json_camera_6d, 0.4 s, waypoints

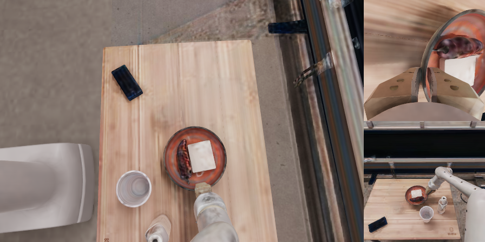R 60 210 706, -9 -20 98, -19 -96 -21, 9. Camera 810, 0 -23 -97
{"arm": {"position": [0.060, 0.210, 0.706], "rotation": [-0.978, 0.203, -0.048, -0.189, -0.959, -0.210], "gripper": 0.009}}

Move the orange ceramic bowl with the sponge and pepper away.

{"arm": {"position": [0.089, 0.248, 0.707], "rotation": [-0.997, 0.069, -0.016, -0.064, -0.976, -0.209], "gripper": 0.000}}
